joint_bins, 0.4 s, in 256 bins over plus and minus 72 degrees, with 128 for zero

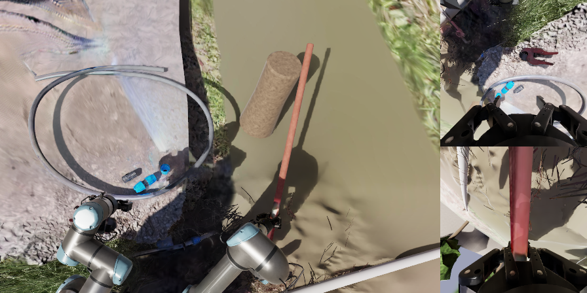R joints 58 -52 132 -231 -94 -29, 579 -449 274, 71 -52 -48, 31 84 -45, 35. L joints 73 -126 112 -103 -81 -16, 373 286 619, 48 1 -87, -2 100 0, 88. Camera 4 5 1835, 50 -5 -86, 17 -97 16

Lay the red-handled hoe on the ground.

128 128 128 128 128 128 0 128 128 128 128 128 128 255
